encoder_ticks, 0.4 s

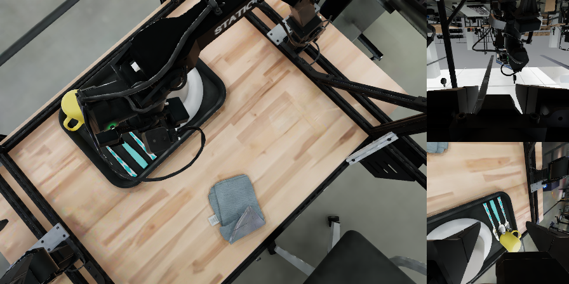R joints -6 122 114 -54 -1 -79, 57 63 195, 3 50 -87, 28 83 49, 79. L joints -2 22 45 -25 -3 2, -2 247 387, 0 -100 -1, 100 0 3, 50. Camera -116 -11 701, 10 -7 -99, -68 -73 -1
1982,3433,3348,1438,2031,1146,79,2020,2294,2556,1763,2017,2069,50

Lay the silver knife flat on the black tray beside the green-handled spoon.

1996,3167,3150,1522,2028,1347,80,2020,2294,2556,1763,2017,2069,50
